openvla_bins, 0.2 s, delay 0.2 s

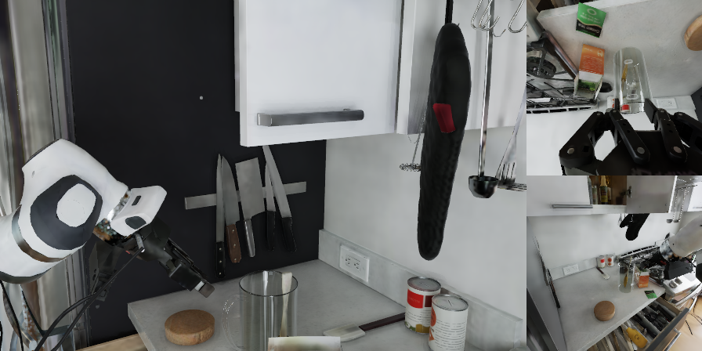R -106 192 815, 64 66 40, -35 -21 91, 45. Camera 590, 0 -98 -21

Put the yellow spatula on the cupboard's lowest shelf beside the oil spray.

137 127 130 136 134 120 132
